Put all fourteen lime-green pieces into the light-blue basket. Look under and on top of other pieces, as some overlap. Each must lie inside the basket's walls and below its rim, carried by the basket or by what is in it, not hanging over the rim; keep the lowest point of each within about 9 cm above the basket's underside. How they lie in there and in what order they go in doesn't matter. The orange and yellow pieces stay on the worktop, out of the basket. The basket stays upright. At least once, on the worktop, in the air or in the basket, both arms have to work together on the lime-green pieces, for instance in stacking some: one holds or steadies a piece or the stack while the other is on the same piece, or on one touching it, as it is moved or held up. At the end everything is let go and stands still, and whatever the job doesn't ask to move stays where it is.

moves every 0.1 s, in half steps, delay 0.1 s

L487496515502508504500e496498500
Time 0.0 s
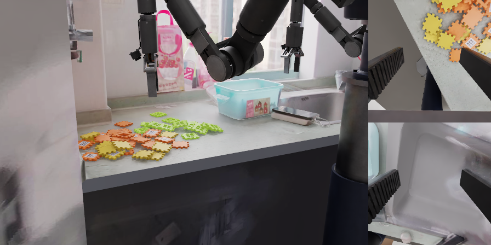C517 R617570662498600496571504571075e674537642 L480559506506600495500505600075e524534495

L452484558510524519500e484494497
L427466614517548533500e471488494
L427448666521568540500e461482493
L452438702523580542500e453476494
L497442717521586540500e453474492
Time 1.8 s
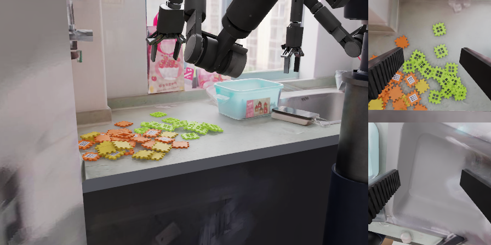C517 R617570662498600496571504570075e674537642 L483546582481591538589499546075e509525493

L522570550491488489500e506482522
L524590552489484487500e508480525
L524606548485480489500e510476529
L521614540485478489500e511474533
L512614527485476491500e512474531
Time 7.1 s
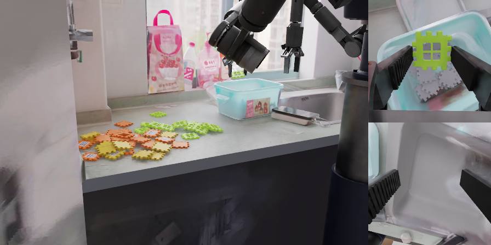C517 R617570662498600496571504571075e674537642 L555570629504585553599490508054e527519511

L541638487497522512490e542554479
L521562490496508504490e519522490
L508514497
hold
hold
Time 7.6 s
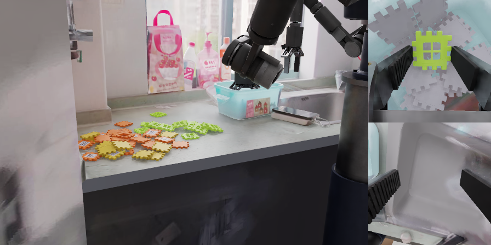C517 R617570662498600496571504571075e674537642 L561593628505586551600497495054e535530507

hold
L500498500500500500514
L500496498500500500510
L499470490500500500508
L497444484e506512494
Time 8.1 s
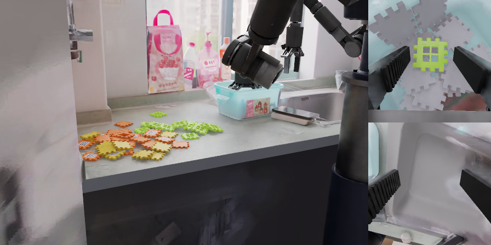C517 R617570662498600496571504571075e674537642 L562591628505586551600497495061e534529507

L482422473500518502500e483498493
L475414462496532504500
L444418456497534508500
L430428453497536508500
L418436448495534508500
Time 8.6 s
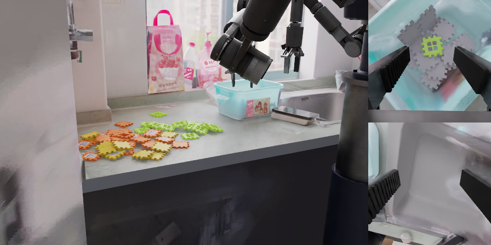C517 R617570662498600496571504571075e674537642 L556573618513588546596501471062e525525505

L416438448495534510500
L424444456495534510506
L433450461495534508506
L460470479498518504505
L482488495
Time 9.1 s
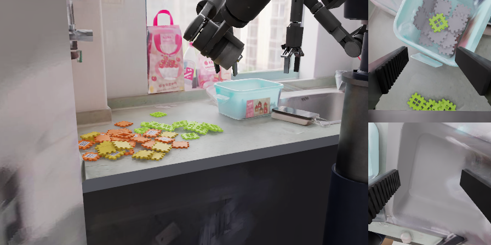C517 R617570662498600496571504571075e674537642 L539559606520591536582505443066e509514502

hold
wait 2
L496504498500502502500e500498500
L488510495498506504500e498498498
L477520490496512506500e496500496
L465530485496516506500e493502492
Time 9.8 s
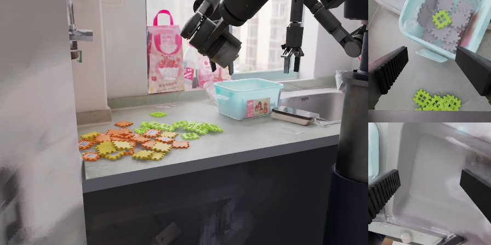C517 R617570662498600496571504571075e674537642 L537560606519592535579507439066e508513501

L454538478495520508500e489502489
L445546470493522511500e487502487
L441550467493526511500e487502485
L437554461493528511500e485504483
L434554455493530509500e484502481
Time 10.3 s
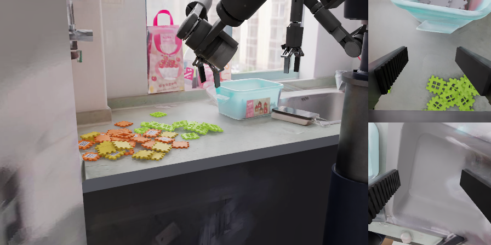C517 R617570662498600496571504571075e674537642 L524571599518595527562510422066e505513499

L434556451491532509500e484502481
L434554449491532507500e485502483
L438550447492530505500e484502481
L442548446494528502500e484504479
L446544448494528502500e487502483
